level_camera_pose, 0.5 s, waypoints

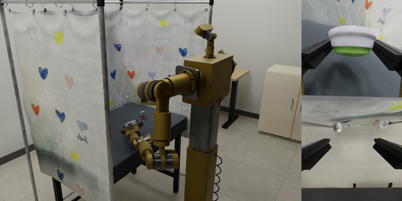R 265 730 2155, -2 100 -2, -80 -1 59, 91. L -138 793 1689, -15 12 98, 92 -36 18, 84. Camera 875, 0 34 94, 100 0 0
R566683789498600498420499559091 L465698672485512598592464518084

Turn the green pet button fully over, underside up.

L467707671484509598599500516044
